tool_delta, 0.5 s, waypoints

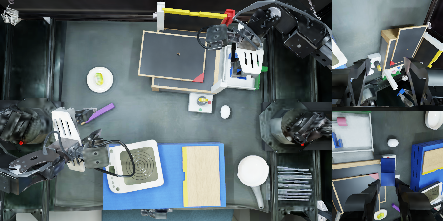R 210 609 161, -11 95 -30, -9 -31 -94, 26. L -167 568 16, 38 80 46, -7 -47 88, 52. Camera 848, 2 100 8, 100 -2 0

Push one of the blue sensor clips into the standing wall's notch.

R375580437437481509474 L468478515444505530499
